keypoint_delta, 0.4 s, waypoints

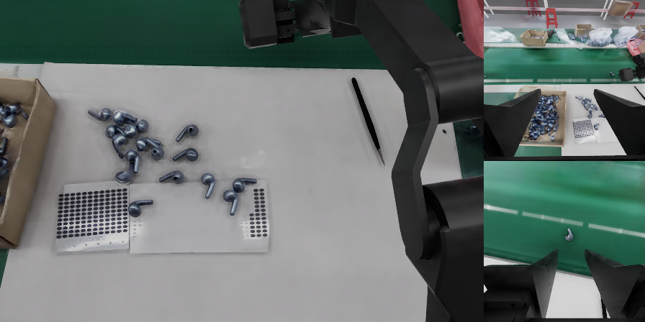R 88 553 460, -8 86 50, 98 -1 17, 41. L -273 331 267, 3 64 77, 100 0 -3, 86. Camera 612, 0 91 41, 100 0 0

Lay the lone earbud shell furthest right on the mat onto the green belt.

done
